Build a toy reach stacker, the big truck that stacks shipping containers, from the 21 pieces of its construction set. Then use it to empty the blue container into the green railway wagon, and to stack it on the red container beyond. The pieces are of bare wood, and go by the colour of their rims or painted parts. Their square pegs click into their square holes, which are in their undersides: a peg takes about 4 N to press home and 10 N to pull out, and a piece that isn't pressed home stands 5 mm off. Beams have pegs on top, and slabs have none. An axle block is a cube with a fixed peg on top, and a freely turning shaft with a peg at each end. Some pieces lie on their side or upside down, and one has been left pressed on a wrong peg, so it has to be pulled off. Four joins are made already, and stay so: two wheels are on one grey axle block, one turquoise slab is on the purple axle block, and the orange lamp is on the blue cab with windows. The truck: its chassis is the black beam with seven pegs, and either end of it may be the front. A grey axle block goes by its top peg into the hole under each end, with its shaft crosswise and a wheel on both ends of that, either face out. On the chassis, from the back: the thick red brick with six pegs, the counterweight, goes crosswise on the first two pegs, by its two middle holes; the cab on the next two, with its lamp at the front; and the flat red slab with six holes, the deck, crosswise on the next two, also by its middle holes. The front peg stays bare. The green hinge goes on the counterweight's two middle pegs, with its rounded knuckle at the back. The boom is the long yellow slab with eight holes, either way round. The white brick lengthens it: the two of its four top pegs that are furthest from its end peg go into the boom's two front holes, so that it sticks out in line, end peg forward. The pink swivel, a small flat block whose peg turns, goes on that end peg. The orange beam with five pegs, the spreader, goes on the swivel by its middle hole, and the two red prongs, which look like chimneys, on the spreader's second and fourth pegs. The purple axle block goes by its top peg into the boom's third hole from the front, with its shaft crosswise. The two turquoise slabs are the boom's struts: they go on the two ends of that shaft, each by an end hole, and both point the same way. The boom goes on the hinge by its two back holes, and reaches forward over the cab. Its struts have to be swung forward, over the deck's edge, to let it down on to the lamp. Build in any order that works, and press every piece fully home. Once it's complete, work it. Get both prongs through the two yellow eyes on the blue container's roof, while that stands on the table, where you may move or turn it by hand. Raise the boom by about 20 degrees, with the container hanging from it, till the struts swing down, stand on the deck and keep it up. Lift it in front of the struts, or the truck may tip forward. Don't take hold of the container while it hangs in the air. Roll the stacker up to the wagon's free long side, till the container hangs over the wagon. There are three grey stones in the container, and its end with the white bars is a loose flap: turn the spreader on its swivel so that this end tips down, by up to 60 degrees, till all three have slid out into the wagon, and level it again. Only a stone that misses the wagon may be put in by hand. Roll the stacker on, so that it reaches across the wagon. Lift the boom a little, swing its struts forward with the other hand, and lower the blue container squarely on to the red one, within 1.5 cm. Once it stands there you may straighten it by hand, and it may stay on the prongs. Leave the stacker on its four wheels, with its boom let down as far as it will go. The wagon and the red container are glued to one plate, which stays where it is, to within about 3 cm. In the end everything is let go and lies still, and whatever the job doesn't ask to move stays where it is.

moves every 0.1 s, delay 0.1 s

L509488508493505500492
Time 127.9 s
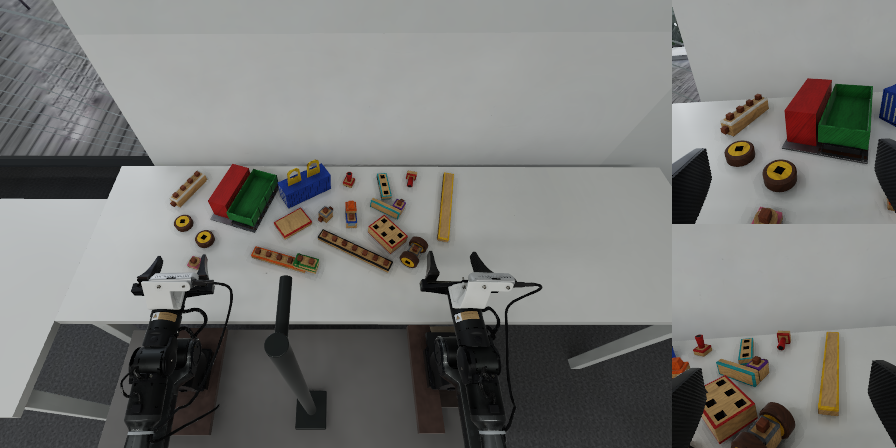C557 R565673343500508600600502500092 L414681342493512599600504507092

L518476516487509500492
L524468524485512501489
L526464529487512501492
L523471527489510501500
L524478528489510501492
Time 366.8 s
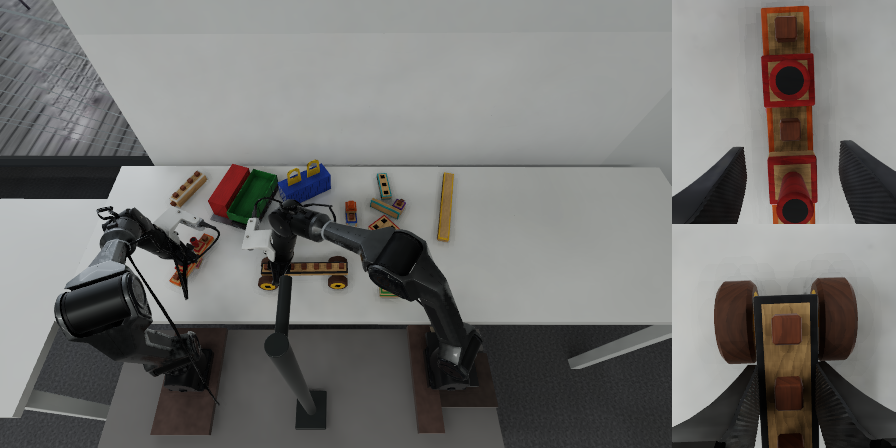C557 R464710349481598497499503600031 L402707356509597524592501461051

R492478504505500505490
R492478504505500505490
R492478504505500506490
R492478504505500506490
R492478504505500506490
R493479504504500505490
R494481503503500504490
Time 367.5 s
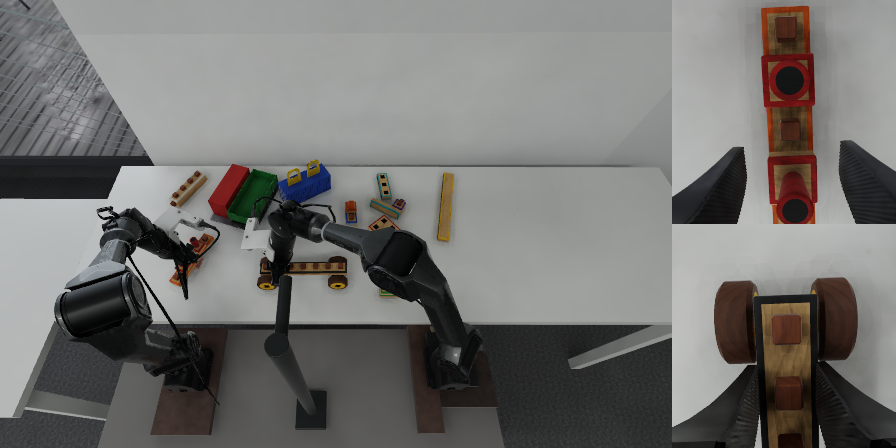C557 R463709349479598499499501600031 L402707356509597524592501461051

R496486502503500503490
R498492501
R500497500
hold
hold
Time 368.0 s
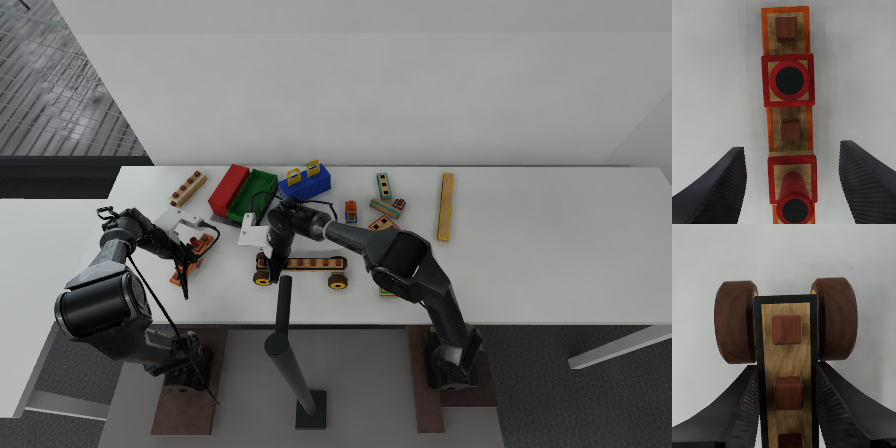C557 R462705350477597501499499600031 L402707356509597524592501461051

R499505501
R499509501
R498511501
R499512500500500498490
R500513500
R500513499
R500513499
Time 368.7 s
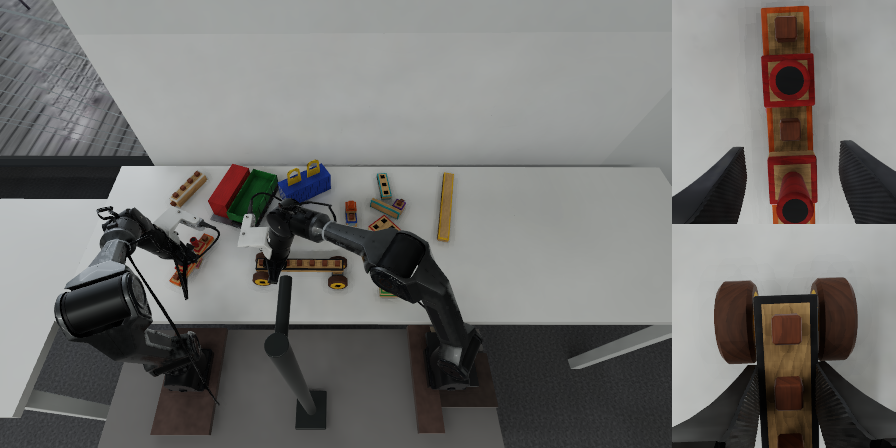C557 R461707350477597502499498600031 L402707356509597524592501461051

R500514499
R500514500
R501512499
R501510499
R501509499
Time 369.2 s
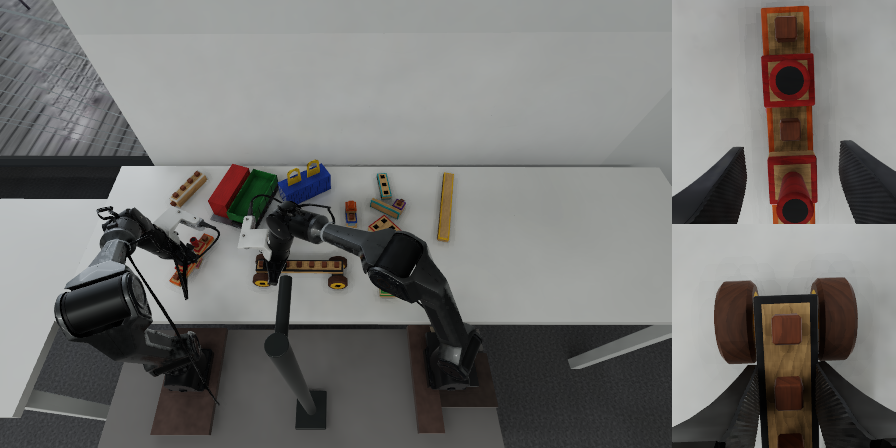C557 R461708350477597502499498600031 L402707356509597524592501461051

R501508499
R501508499
R501508499
R501507499
R501506500
R500504500
hold
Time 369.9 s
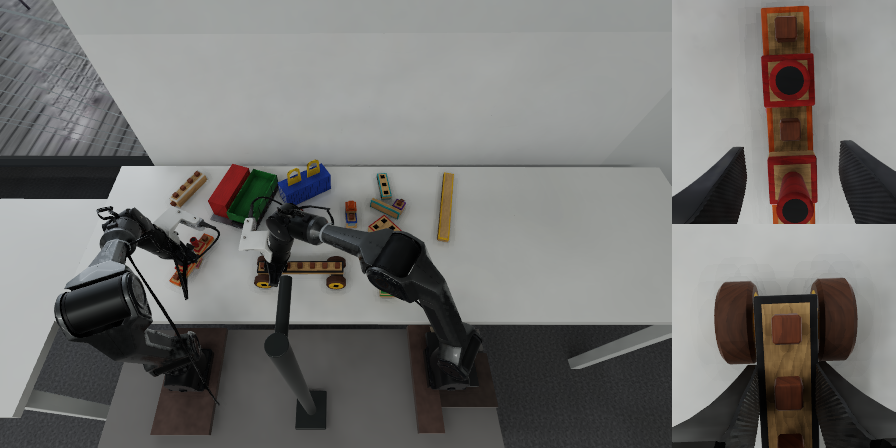C557 R461710350478598502499498600031 L402707356509597524592501461051

hold
R500499500500500501522
R500500500500500501522
R500500500499500501518
R500498499
R500498498
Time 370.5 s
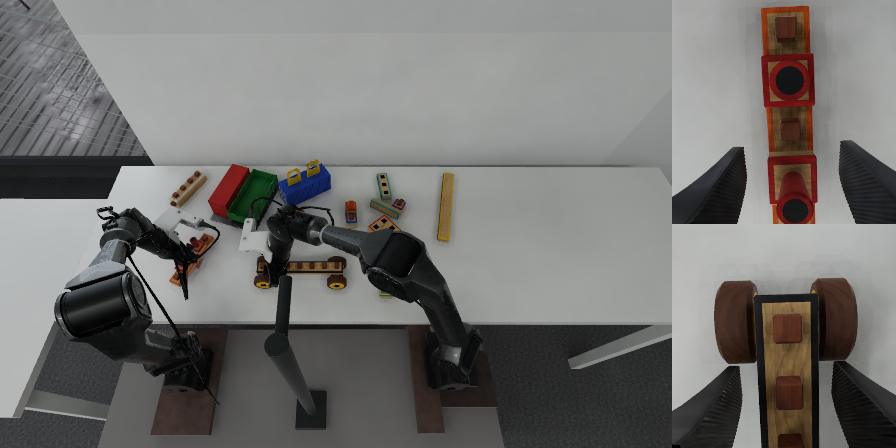C557 R461711350477597502498498600051 L402707356509597524592501461051

R501498499
hold
R503491499500500499500
R506484499
R508471499
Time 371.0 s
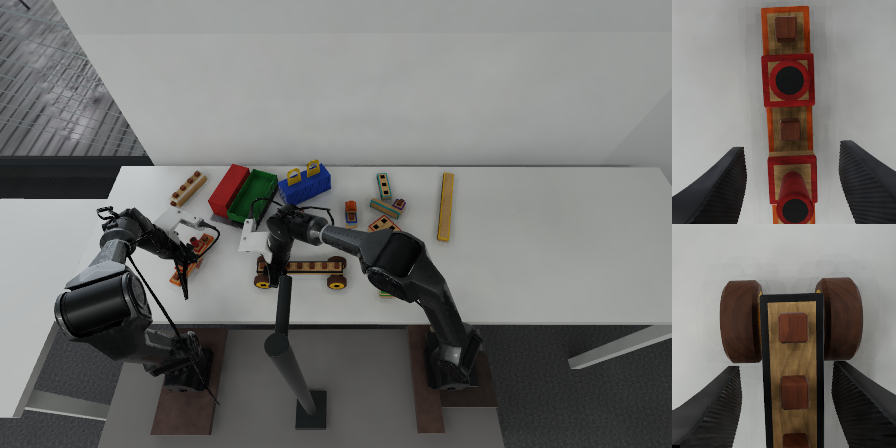C557 R461710349478598500498499600051 L402707356509597524592501461051

R510460501
R523469503501501502500
R536482504501502505500
R536494505501501505500
R536500504501501507500
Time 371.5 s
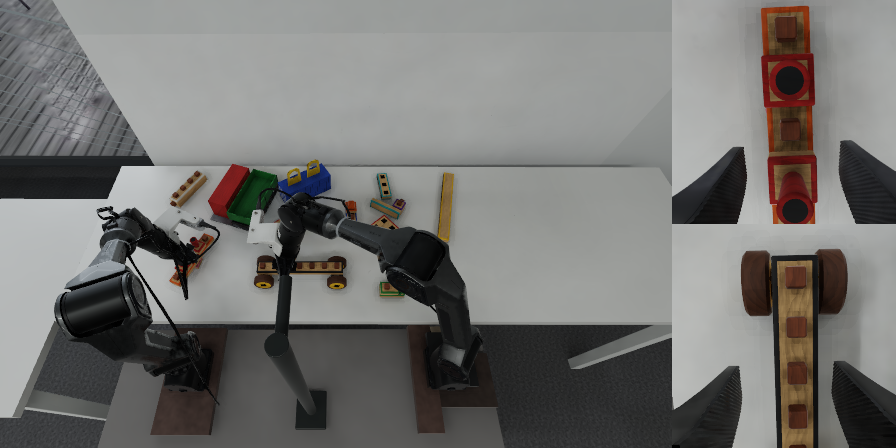C557 R471700349475597501498499600051 L402707356509597524592501461051

R536500504501501508500
R531501504501501507500
R532501504501501508500
R532502503501501508500
R531502503500501507500
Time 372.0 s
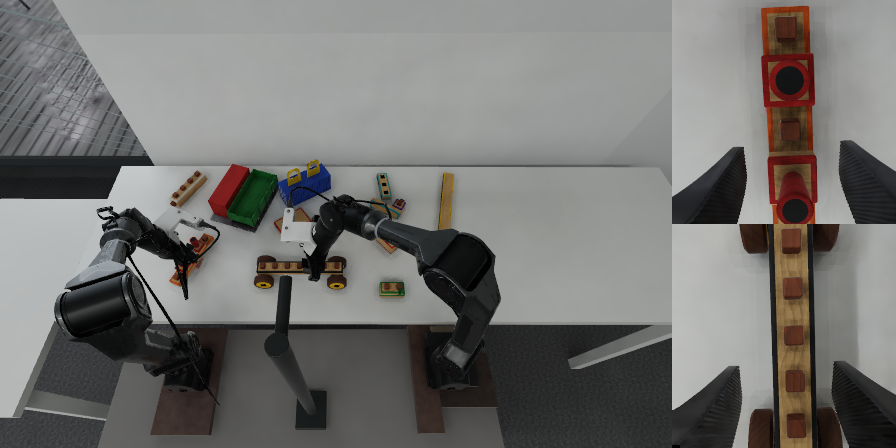C557 R486699349465594501498498600051 L402707356509597524592501461051

R519502503500501505500
R515503503500501504500
R514504502499501504500
R515505502499501503500
R513505502499501503500
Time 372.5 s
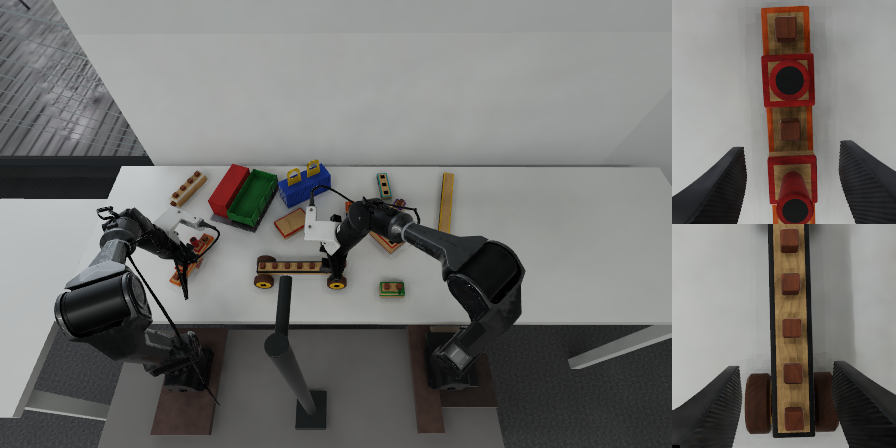C557 R494698349459591502498497600051 L402707356509597524592501461051

R510506502499501502500
R509506502498502502500
R508506502498502502500
R508506501498502502500
R508506501498502502500
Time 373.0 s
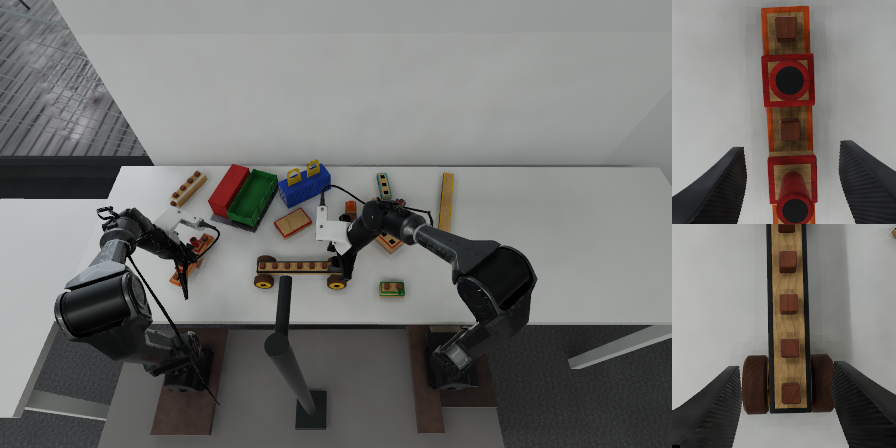C557 R498697349456590503498496600051 L402707356509597524592501461051

R505506501497502501500
R502506501497502501500
R500507500497501500500
R500507500497501500500
R500507500497502500500
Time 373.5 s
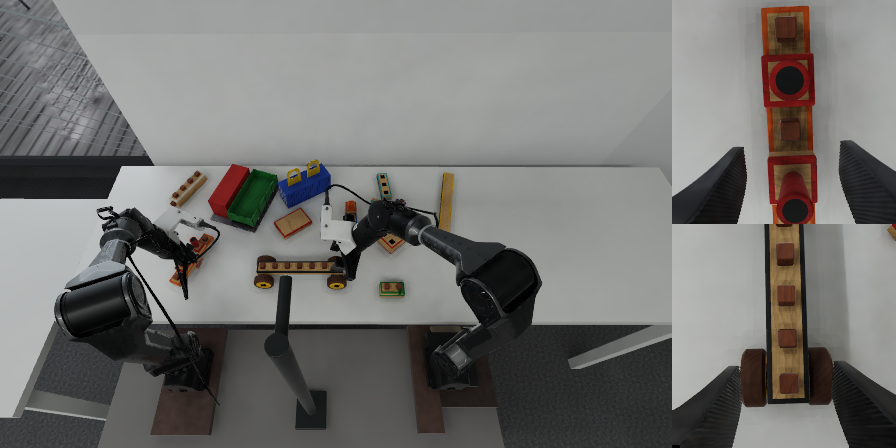C557 R499697349455589504498495600051 L402707356509597524592501461051

R500507500497502500500
R500507500497501500500
R500506500
R500504500
R500503500
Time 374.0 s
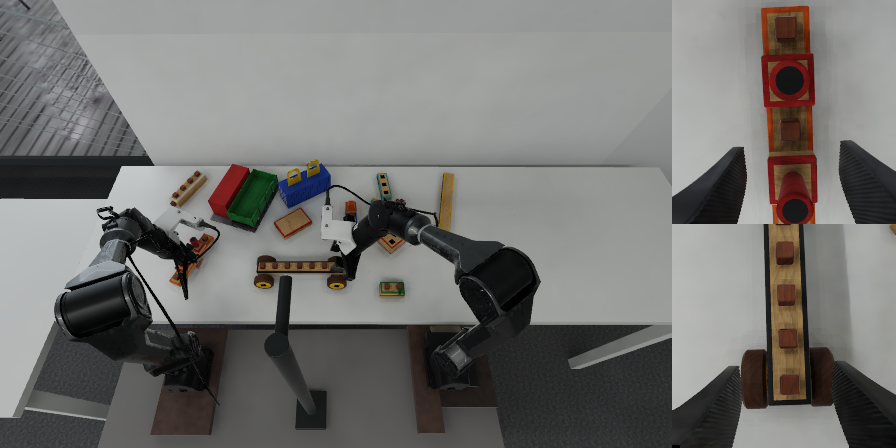C557 R499698349455589502499497600051 L402707356509597524592501461051

hold
hold
hold
hold
R494510501
R490519502499501500500
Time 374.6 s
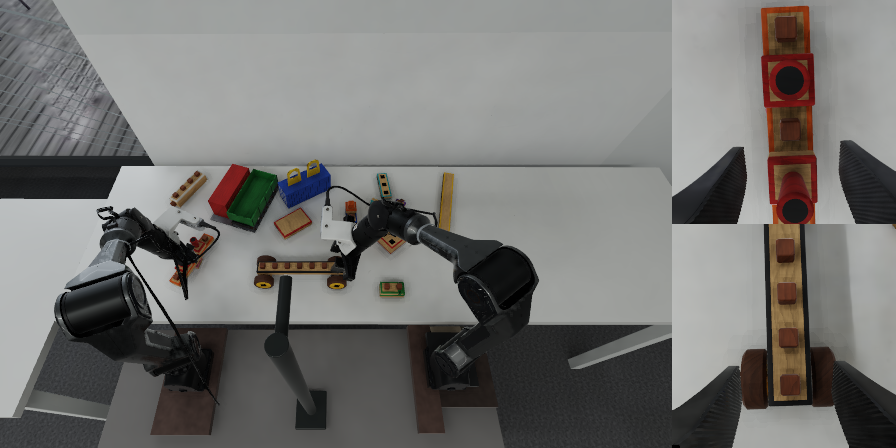C557 R499699350455589502500498600051 L402707356509597524592501461051

R487522502
R489516500
R490512499
R491510498
R491510498
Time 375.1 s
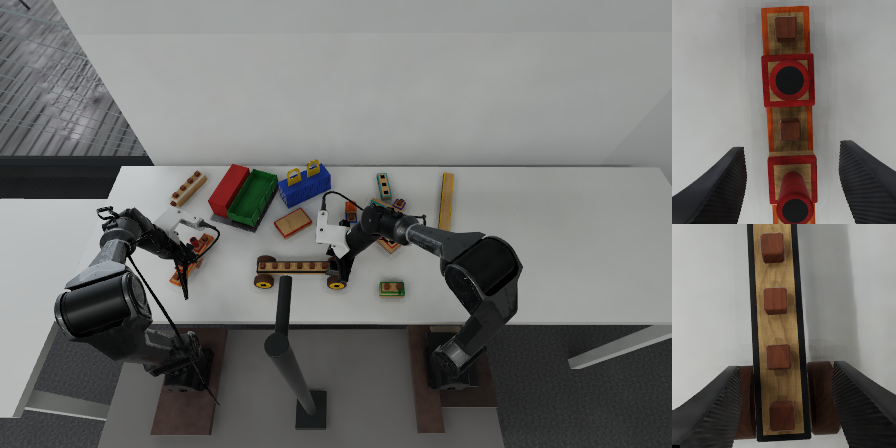C557 R495707351455589502502499600051 L402707356509597524592501461051

R492509497
R493507497
R494506497
R494505497
R494506497
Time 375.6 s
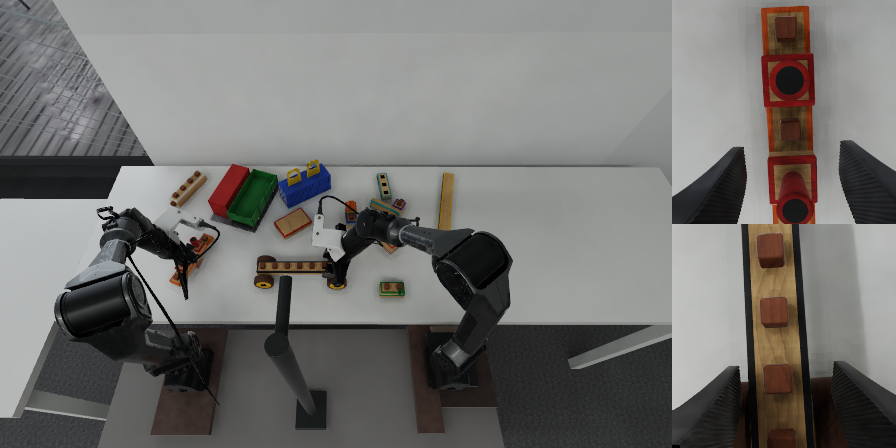C557 R493711351455589502502499600051 L402707356509597524592501461051

R495504497
R497501497
R498499497
R498498497
R498498497
R498499497
R498499497
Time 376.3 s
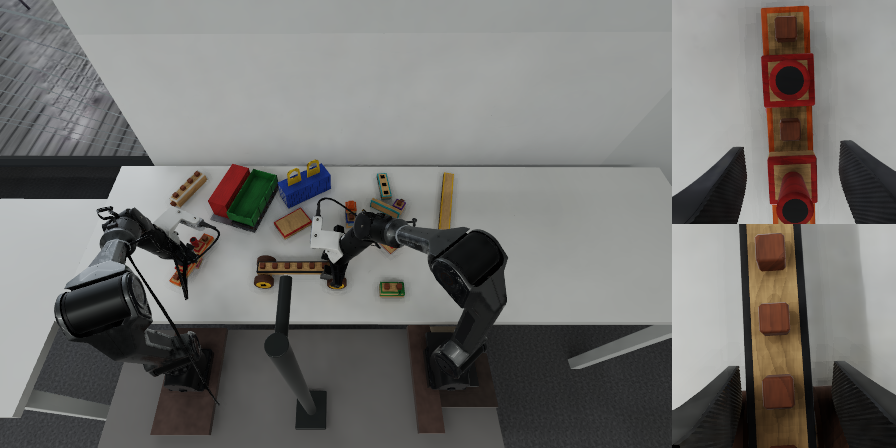C557 R492712351455589502502499600051 L402707356509597524592501461051

R499499498500499501460
R500499499500500501460
R500499500500500500463
R500499500500500500470
R500499500500501500470
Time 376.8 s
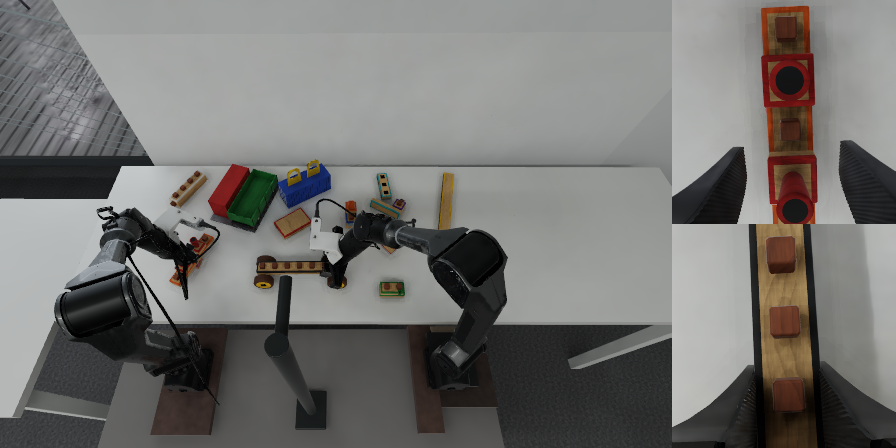C557 R492712350455589501500499600031 L402707356509597524592501461051

R501499500500501500470
hold
hold
hold
hold
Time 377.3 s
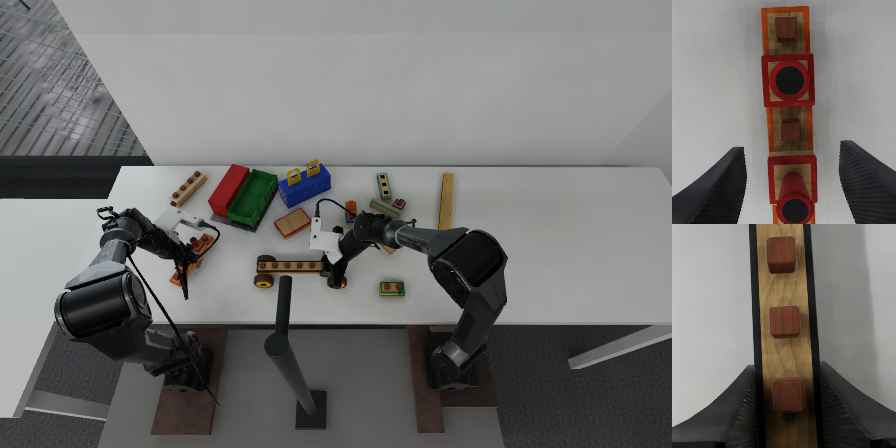C557 R492712350455589501501499600031 L402707356509597524592501461051

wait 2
R501504500
R502509499500500499490
R504513497499499498490
R505517496498499497490
R507520495497499496490
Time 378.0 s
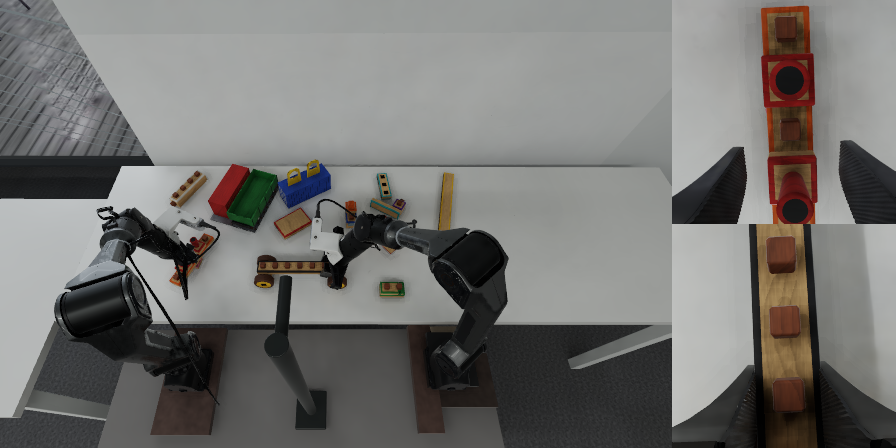C557 R492712350454589502501498600031 L402707356509597524592501461051

R508522493496499495490
R508521493496499495490
R507520493496499495490
R508520493496499496490
R508520493496499496490
R505515496498499497490
R502509498499500498490
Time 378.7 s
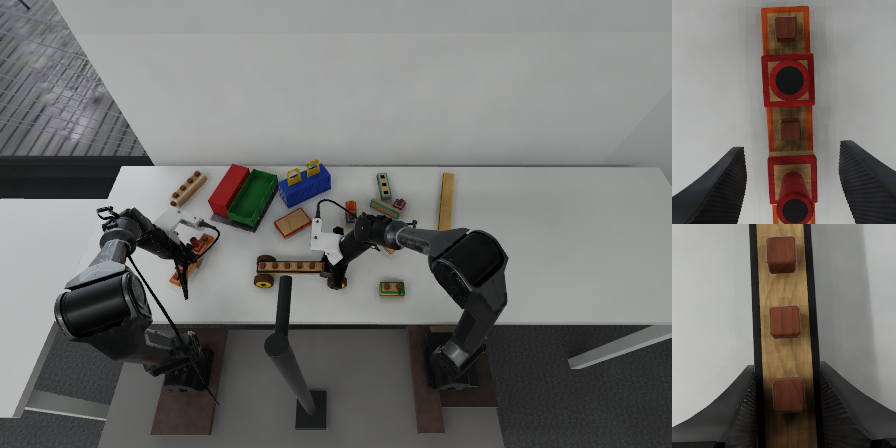C557 R492713350454589502501498600031 L402707356509597524592501461051

R501504500500500499490
R500501502500500500490
R500501502
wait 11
R501503499
R501506497499500498490
R504512495498499497490
R507518493497499495490
R509521490496499494490
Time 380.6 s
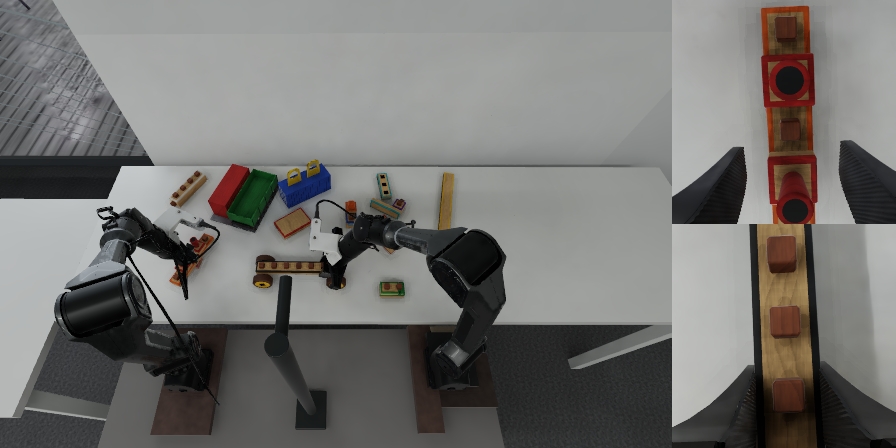C557 R491713350454589502501499600031 L402707356509597524592501461051

R511524489495499494490
R511523489495499494490
R511522489495499494490
R510521489496499494490
R510521489496499494490
R507513494497500497490
R503505498499500499490
R501501499500500499490
R499497501502500501490
R500498501
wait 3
R500499501501500500514
R500499501501500500508
R500499501501500500505
R499496500
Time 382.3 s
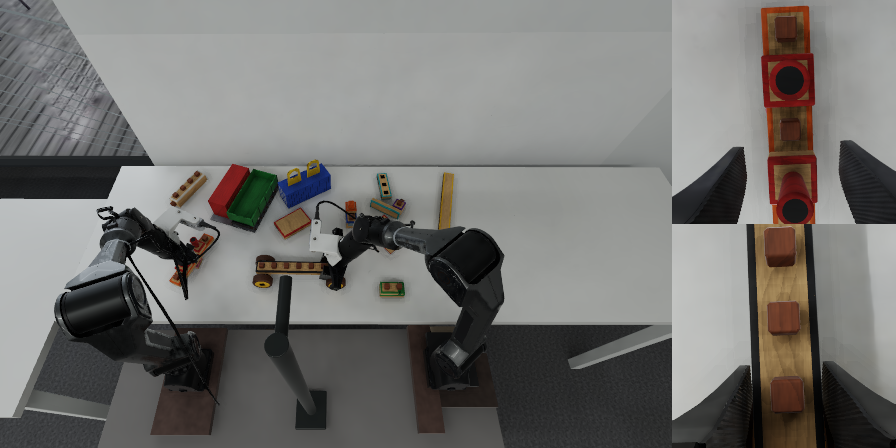C557 R492714351455589502501498600039 L402707356509597524592501461051

R498496499
R498496499
R499496499
R503490499
R507483499499500500500
R513473499
R518466499
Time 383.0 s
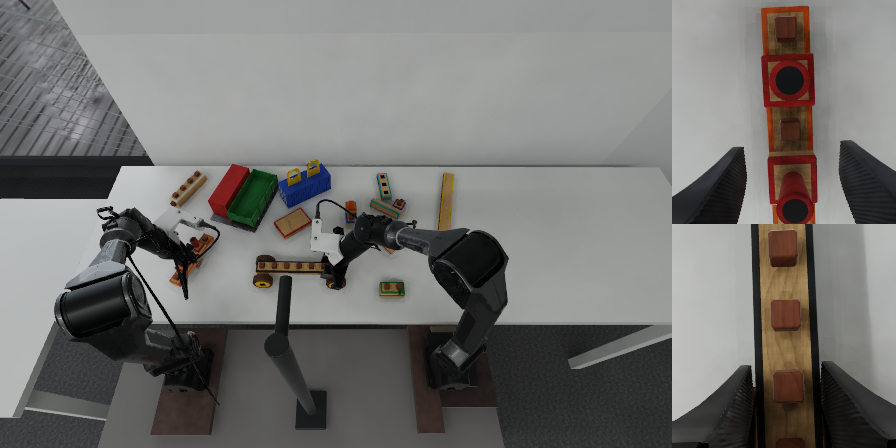C557 R494711350455589502500498600038 L402707356509597524592501461051

R527473506499508501514
R535485511499515501514
R532495511499516501507
R534500512499518501514
R536501515500520501514
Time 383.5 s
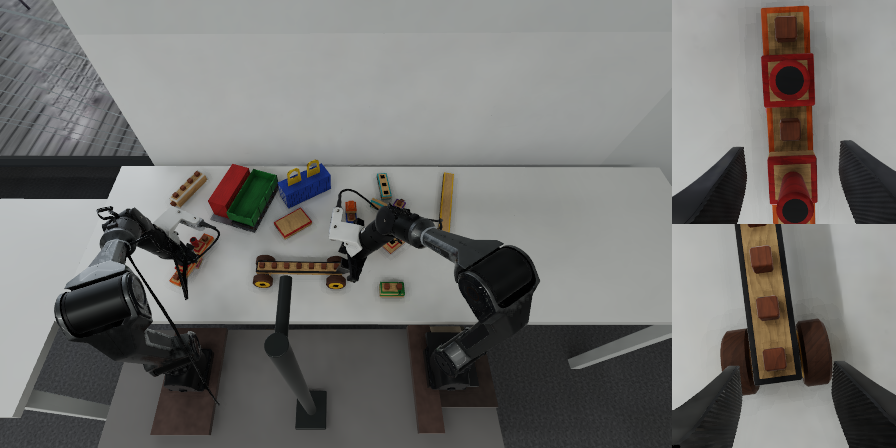C557 R506704352455589507514499599058 L402707356509597524592501461051

R532501514500518501507
R534501515500519502515
R537501515500520502515
R532500514500518502507
R532500515500519502509
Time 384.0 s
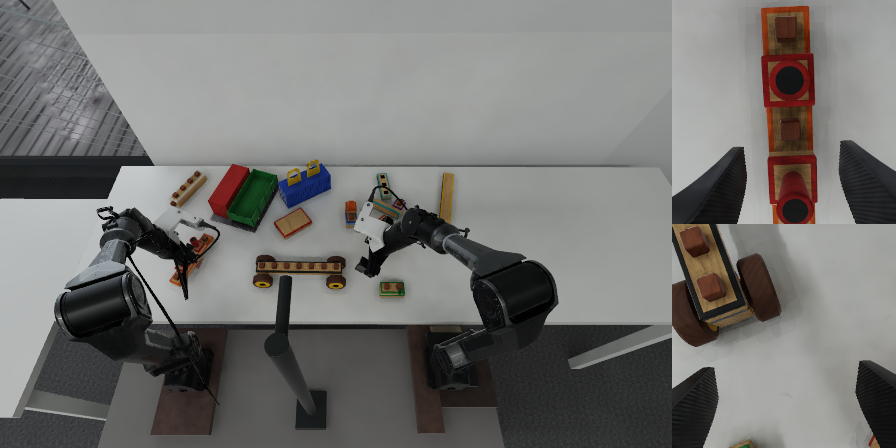C557 R521704357458589519537498593079 L402707356509597524592501461051

R535501516500520502509
R532501514500519502505
R533501514500519502500
R533501514500519502500
R532501514500519502500
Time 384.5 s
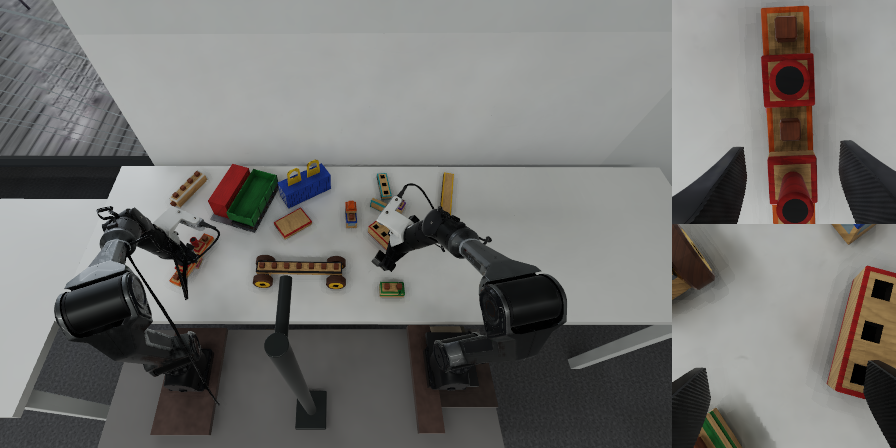C557 R534704362463589528557497582087 L402707356509597524592501461051

R521501511500514502500
R517502510500512502500
R516502509500511502500
R517502509500511502500
R515501508500510502500
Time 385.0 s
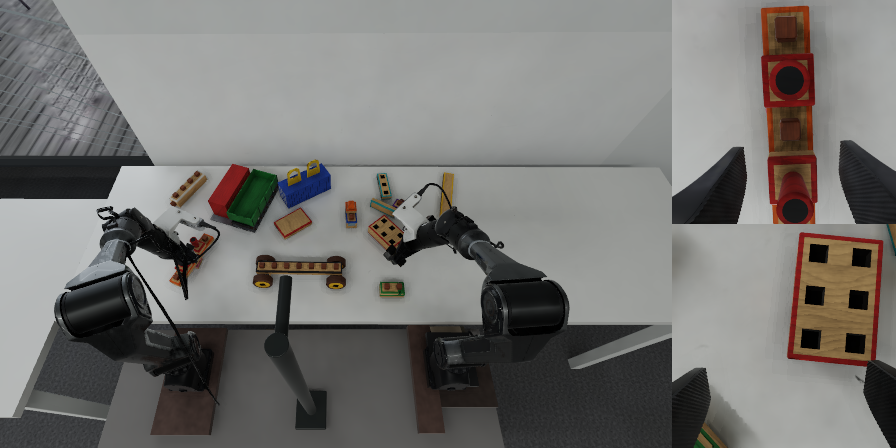C557 R542704365467588533568498574087 L402707356509597524592501461051

R512501507500509501500
R511501507500508501500
R511502507500508501500
R512502507500507501500
R511502506500507501500
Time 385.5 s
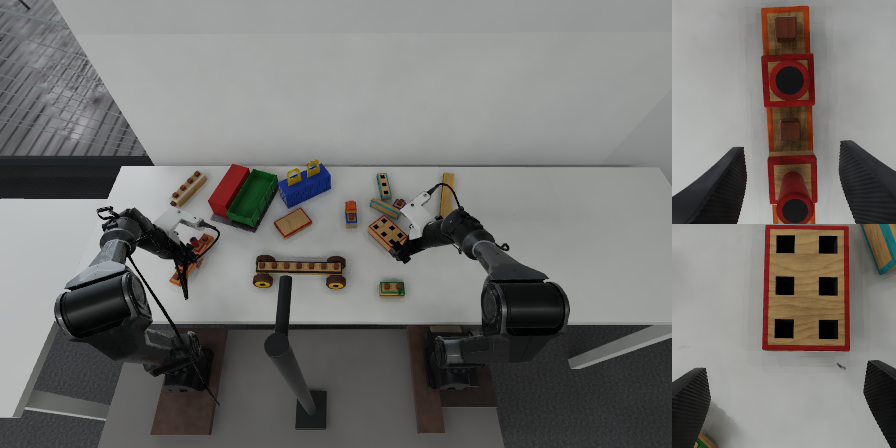C557 R546704366469588536573498568087 L402707356509597524592501461051

R508502505500505501500
R505502505500504501500
R503502504500504501500
R503502504500503501500
R502502504500503501500
R502502504500503501500
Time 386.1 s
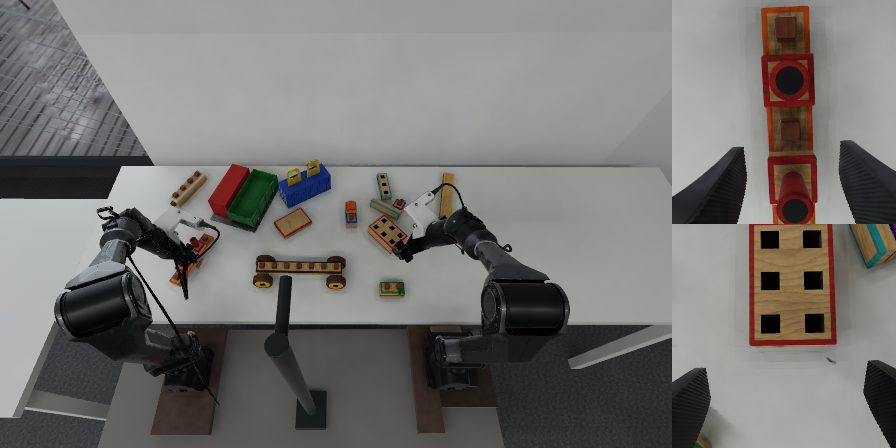C557 R547704367470588537575498567087 L402707356509597524592501461051

R502502503
R501502502
R501502501
R500502500
hold
